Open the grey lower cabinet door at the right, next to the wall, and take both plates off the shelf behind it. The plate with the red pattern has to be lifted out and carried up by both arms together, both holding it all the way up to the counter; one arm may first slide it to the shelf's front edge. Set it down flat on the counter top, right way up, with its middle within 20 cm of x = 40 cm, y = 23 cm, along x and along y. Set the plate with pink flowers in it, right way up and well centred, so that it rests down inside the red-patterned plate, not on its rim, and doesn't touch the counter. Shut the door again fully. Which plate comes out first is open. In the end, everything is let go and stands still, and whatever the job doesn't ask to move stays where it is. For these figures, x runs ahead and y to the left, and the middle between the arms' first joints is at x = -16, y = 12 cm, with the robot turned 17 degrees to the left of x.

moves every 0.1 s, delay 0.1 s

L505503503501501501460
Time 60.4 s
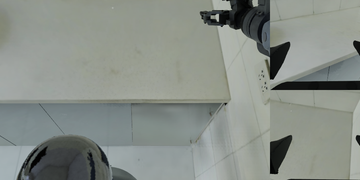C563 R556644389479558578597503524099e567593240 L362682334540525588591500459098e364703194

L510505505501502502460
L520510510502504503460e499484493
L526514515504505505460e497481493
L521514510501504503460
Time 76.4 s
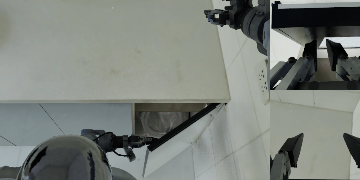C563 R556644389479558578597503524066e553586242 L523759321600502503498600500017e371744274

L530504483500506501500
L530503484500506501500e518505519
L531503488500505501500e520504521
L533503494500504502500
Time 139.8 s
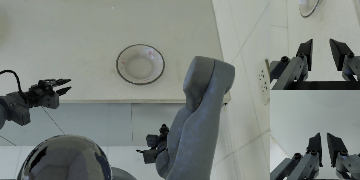C563 R529778345506570571482430569013e548650335 L437707361561550561490582443030e330659249

hold
hold
hold
hold
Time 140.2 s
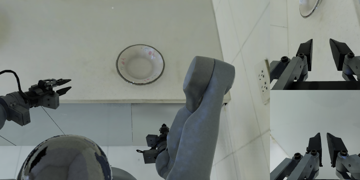C563 R529778345506570571482430570013e548650335 L437707361561550561490582443030e330659249

done
